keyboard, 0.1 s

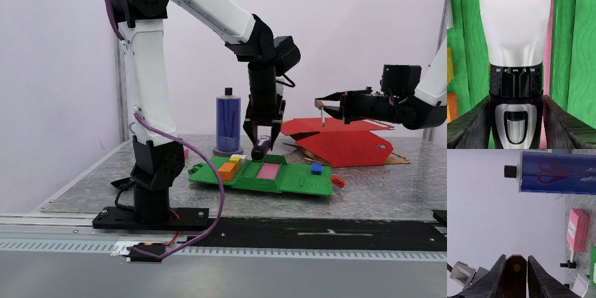R 257 115 877, -53 0 85, 0 100 0, 15. L 98 200 783, 14 86 48, 96 0 -28, 34. Camera 300, 0 26 96, 100 0 0

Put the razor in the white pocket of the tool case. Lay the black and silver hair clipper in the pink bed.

R> a1 x15 L> d1 f7 x34
